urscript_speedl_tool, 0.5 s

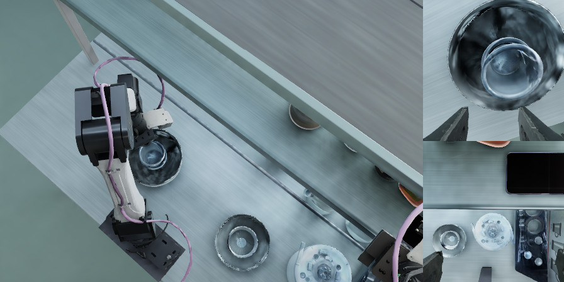R 342 751 17, 28 90 34, 79 -1 -61, 90. L -203 1124 374, 5 100 -4, 48 -6 -88, 41. Camera 1305, 0 95 31, 100 0 0

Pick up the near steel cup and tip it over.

speedl(in_tool([0.000, 0.000, 0.000, 0.00, 0.00, 0.00]), a=5) # right
rq_move(0) # right
speedl(in_tool([0.003, -0.011, 0.027, -0.01, -0.04, 0.03]), a=5) # left
rq_move(140) # left
